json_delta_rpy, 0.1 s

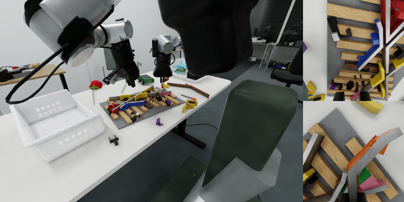R 293 -175 111, 18 -20 -96, -72 -69 1, 9. L 240 117 190, 0 -25 -97, 100 0 0, 19. Camera -295 509 447, 62 -62 -48, -70 -71 0

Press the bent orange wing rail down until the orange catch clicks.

{"right": {"position": {"x": -1.3, "y": 5.5, "z": -0.3}, "rotation": {"roll": -0.1, "pitch": -0.3, "yaw": -1.4}, "grip": 0.00}, "left": {"grip": 0.21}}
